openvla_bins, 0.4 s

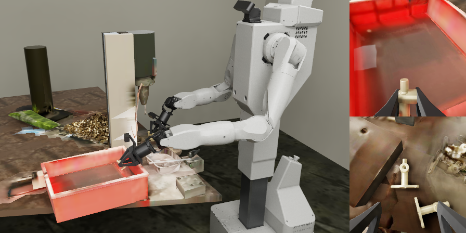R -119 105 2153, -49 87 -6, -60 -28 75, 66. L -237 205 1596, -86 50 7, -12 -34 93, 19. Base. Head -6 56. Camera 888, 0 -94 -34

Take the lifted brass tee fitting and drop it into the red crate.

128 129 128 128 128 128 189 127 127 128 128 128 129 0 128 128 128 128 128
